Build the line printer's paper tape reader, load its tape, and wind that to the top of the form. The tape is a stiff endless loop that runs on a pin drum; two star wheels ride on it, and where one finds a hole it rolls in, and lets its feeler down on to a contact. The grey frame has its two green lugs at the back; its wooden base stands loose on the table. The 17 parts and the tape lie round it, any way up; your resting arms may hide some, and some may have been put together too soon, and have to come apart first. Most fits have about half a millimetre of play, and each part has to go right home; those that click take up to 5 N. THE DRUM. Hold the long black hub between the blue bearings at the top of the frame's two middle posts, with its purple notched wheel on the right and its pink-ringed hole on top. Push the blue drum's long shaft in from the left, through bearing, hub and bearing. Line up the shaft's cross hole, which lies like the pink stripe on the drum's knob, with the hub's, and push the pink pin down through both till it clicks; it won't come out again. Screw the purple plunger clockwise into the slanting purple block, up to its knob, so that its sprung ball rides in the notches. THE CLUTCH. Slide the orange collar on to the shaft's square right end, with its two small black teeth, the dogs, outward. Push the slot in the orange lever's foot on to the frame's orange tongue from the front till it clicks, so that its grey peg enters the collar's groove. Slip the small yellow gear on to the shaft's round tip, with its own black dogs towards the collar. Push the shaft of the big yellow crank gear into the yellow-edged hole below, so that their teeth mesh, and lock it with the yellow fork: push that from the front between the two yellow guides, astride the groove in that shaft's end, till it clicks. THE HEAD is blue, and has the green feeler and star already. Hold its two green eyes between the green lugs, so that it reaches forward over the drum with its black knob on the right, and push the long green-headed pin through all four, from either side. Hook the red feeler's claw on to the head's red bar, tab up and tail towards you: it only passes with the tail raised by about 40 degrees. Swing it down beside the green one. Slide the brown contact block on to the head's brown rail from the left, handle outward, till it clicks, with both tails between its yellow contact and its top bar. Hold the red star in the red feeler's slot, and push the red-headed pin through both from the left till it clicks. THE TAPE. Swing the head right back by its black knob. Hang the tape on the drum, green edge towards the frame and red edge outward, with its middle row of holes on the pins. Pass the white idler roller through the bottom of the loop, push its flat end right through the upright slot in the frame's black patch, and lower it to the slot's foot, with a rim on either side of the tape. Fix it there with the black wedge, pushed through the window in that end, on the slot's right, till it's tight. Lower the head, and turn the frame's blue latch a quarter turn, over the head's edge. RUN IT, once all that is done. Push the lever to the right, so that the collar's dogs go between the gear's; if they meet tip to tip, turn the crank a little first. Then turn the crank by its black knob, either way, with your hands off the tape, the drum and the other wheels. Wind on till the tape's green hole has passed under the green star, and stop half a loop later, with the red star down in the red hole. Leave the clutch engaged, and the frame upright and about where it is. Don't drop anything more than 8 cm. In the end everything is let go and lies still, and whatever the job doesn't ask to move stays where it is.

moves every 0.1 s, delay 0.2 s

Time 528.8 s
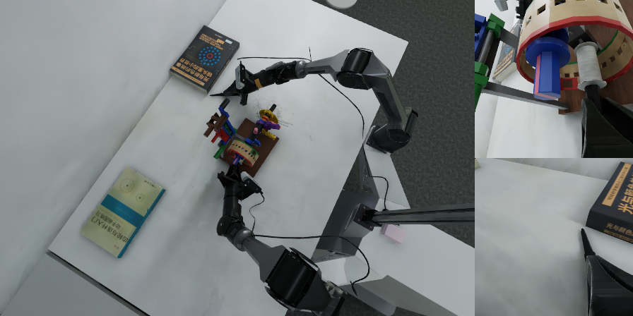C575 R487715371414551496497502600000 L498709296505546589559570460015

R502498507501503499500
R502497507501503499500
R501497506
R500500500500500500500
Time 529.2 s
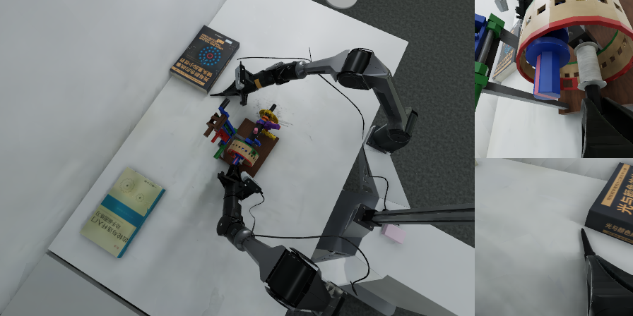C575 R487715372414551498499501600000 L498709296505546589559570460015

R500500500500500500500
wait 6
R500500500496500500500
R500499500492500500500
R500499501487500500500
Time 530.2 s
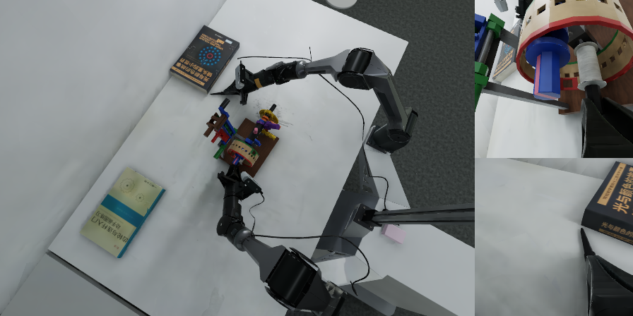C575 R487715372414552499499501600000 L498709296505546589559570460015

R500499502485498500500
R499499500484497501500
R499500499484497501500
R498500499489497501500
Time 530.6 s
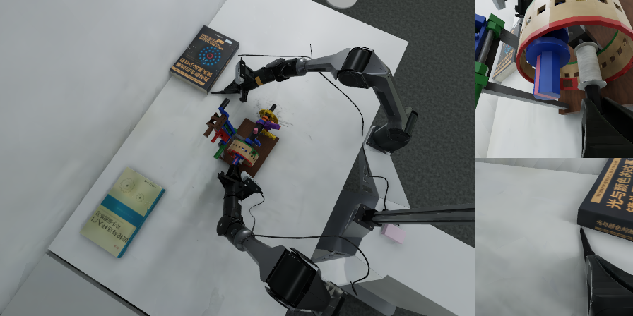C575 R488715374415552494502515599000 L498709296505546589559570460015

R498500499494497501500
R498500499498497501500
R499500499
R498500497499497501500
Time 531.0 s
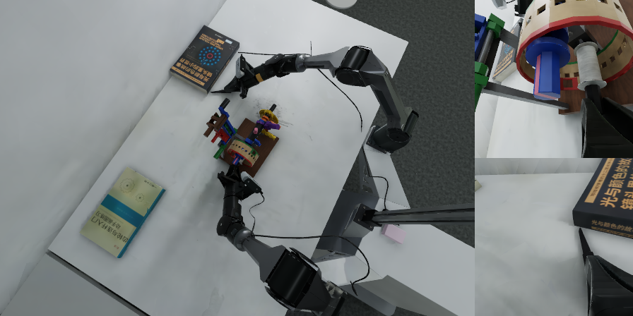C575 R488715376415551490503524597000 L498709296505546589559570460015

R498500496499497501500
R498499494499496501500
R498499493499496501500
R497499493499496501500
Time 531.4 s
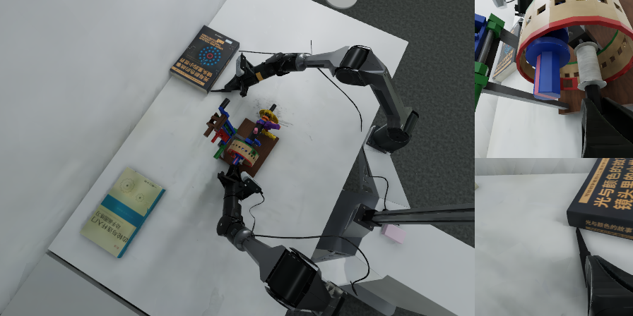C575 R488715377414551490503524597000 L498709296505546589559570460015

R497499492499496501500
R497499491499496501500
R497499490499496501500
R500500500500500500500
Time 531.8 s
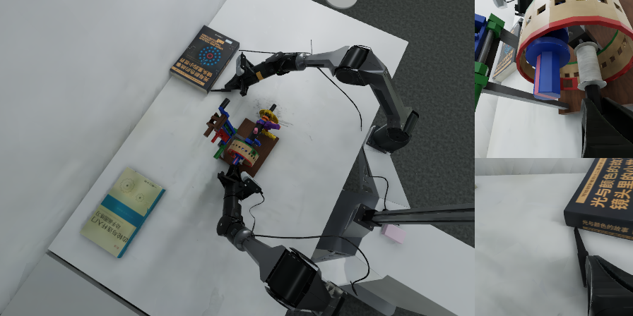C575 R488715378415551490503524597000 L498709296505546589559570460015

R500500500
hold
hold
hold
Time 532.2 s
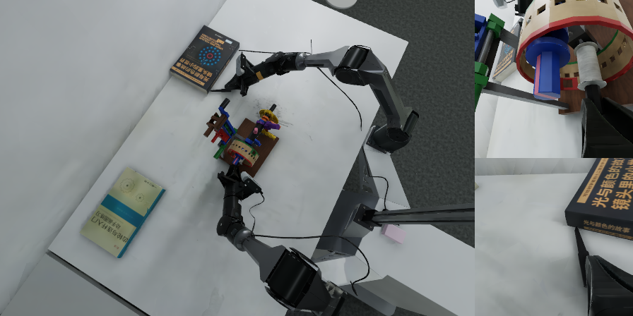C575 R488715378414551490503524597000 L498709296505546589559570460015

hold
hold
hold
hold
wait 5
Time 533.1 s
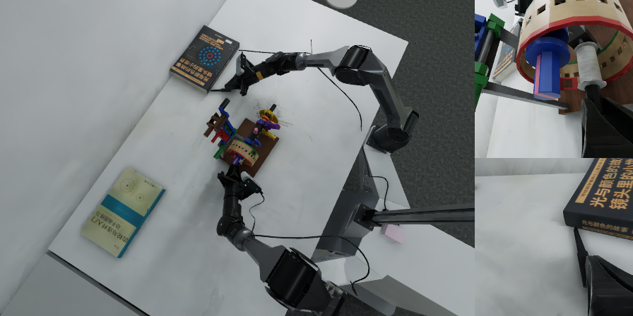C575 R488716379415551491504524597000 L498709296505546589559570460015

hold
R498497498
R497493501
R497493502
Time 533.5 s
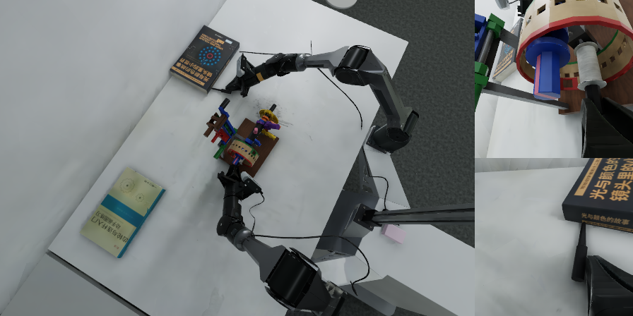C575 R489718378416553491505525597000 L498709296505546589559570460015

R497493501
R498494501
R499496501
R499497501
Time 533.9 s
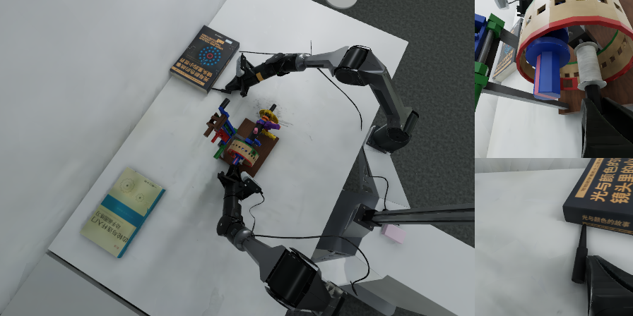C575 R489717378415552491504524597000 L498709296505546589559570460015

R499497500
R500498499
hold
hold
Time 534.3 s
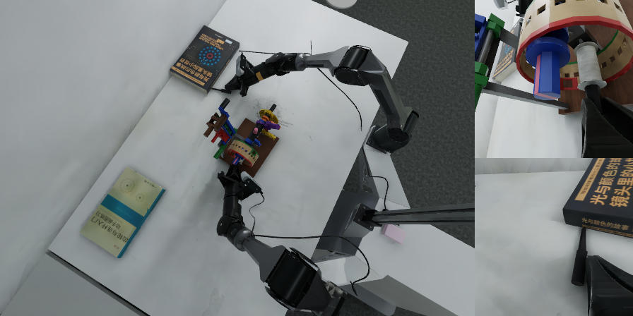C575 R488716378415552491504524597000 L498709296505546589559570460015

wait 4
R500498500
R500495500
R500492500
R500489500
R500488500
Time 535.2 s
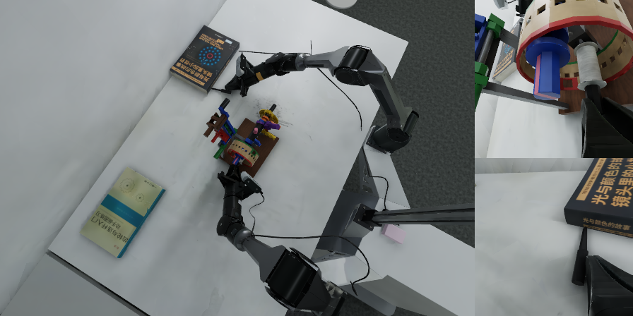C575 R488715378415552490503523597000 L498709296505546589559570460015

R500488500
R500492499505503499500
R501495498510506499500
R500498498516510498500
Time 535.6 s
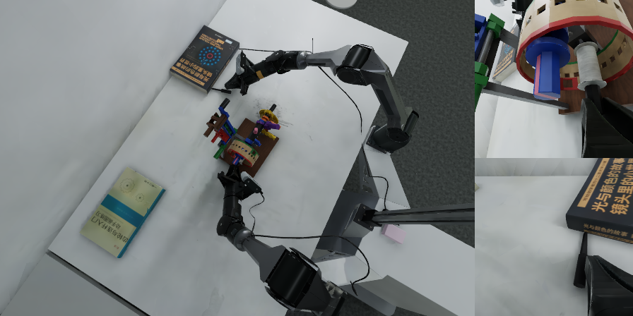C575 R488713378415552491503523597000 L498709296505546589559570460015

R499498499519512498500
R500498500519513497500
R501498501519513497500
R502498501519514497500
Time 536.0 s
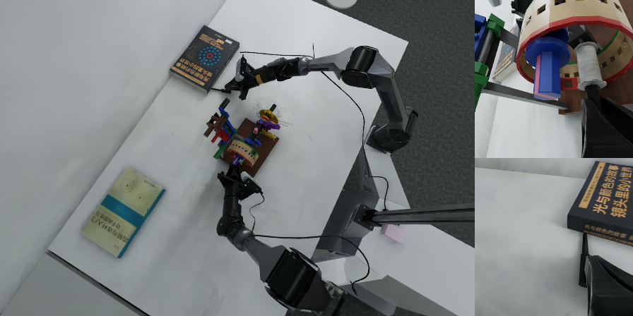C575 R488712376416553509512504599000 L498709296505546589559570460015

R501498500516512498500
R503499500513510497500
R503500500511509497500
R503499500509507497500
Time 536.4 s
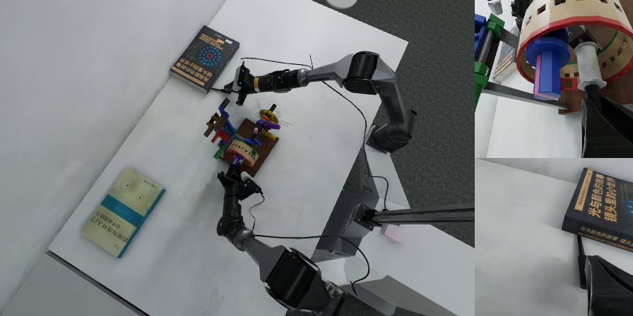C575 R488712375419551528524485596000 L498709296505546589559570460015

R501498500506505499500
R500497500503503500500
R500496500
R500497500
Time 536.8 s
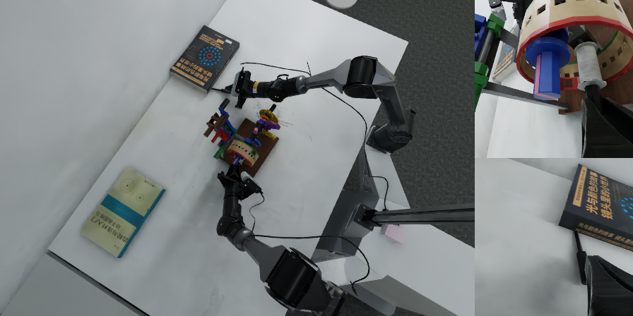C575 R489713375422552536528476593000 L498709296505546589559570460015

R499497500
R499497499
R499497499
R499497499
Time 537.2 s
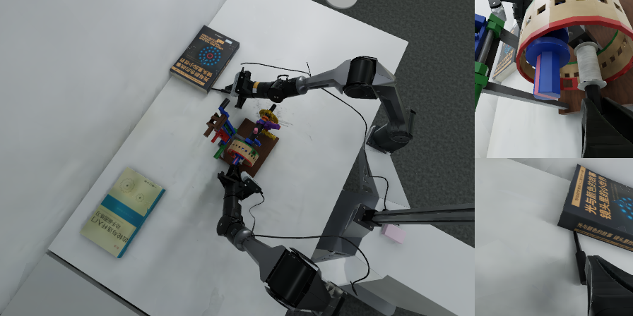C575 R489713375423552537528476593000 L498709296505546589559570460015

hold
hold
hold
hold
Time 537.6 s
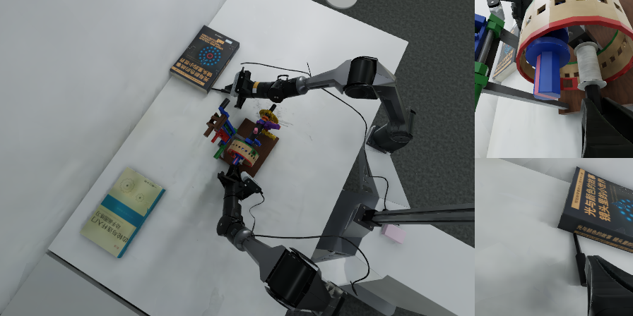C575 R489712375422551537529477593000 L498709296505546589559570460015

R500503500
R500505500
R500507500
R500511500
R501513500
R501515499
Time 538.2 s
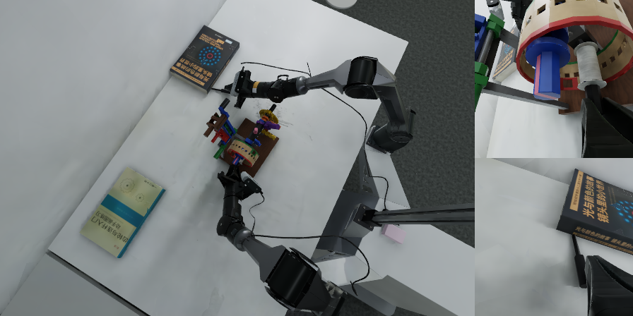C575 R488711375422550538530477593000 L498709296505546589559570460015

R501515499
R502515499
R501515499
R501515499
